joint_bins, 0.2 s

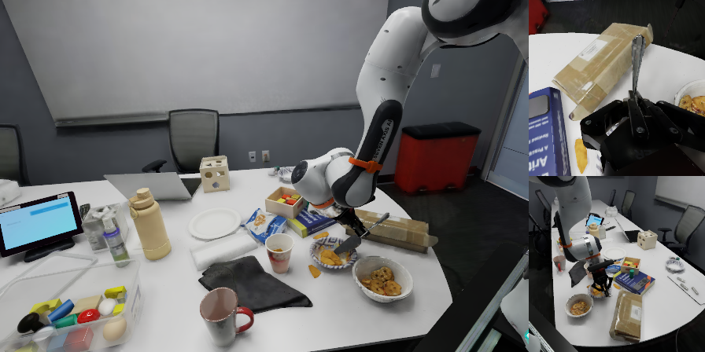R joints -4 34 15 -127 -54 122 -8, 422 -35 88, -22 -63 -75, -90 43 -9, 7. Camera 18 590 630, 77 -48 -42, -56 -83 -7

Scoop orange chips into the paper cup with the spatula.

126 127 128 126 127 132 128 1
